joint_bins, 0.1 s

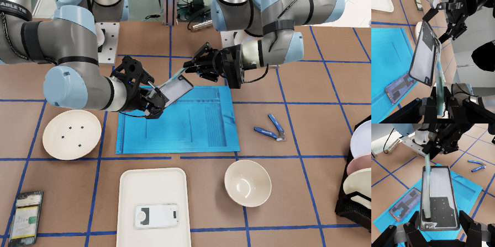R joints 96 -74 94 -85 -58 -132, 451 -52 212, -42 50 -76, 77 64 0, 73. L joints -81 -82 -130 -91 29 49, 338 51 236, -14 -90 -42, -29 -37 88, 15. Camera 853 -12 814, -48 7 -88, 4 100 7

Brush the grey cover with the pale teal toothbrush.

128 128 128 128 128 128 95 128 122 134 128 128 128 0
